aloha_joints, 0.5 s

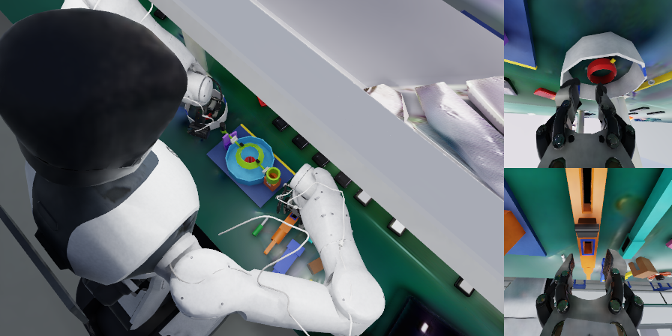R joints -2 -36 -20 -104 10 44 65, 316 -246 42, -14 -2 -99, 12 -99 1, 56. L joints -27 -62 59 -109 79 -35 -21, 385 233 62, 24 12 -96, -46 89 0, 27. Camera 54 -318 1131, 24 25 -94, 71 -70 0
[-0.464, -1.080, 1.038, -1.905, 1.374, -0.613, -0.374, 0.23, -0.031, -0.630, -0.352, -1.823, 0.167, 0.776, 1.126, 0.47]

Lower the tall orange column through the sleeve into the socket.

[-0.464, -1.080, 1.038, -1.905, 1.374, -0.613, -0.374, 0.22, -0.074, -0.643, -0.353, -1.792, 0.175, 0.768, 1.086, 0.46]
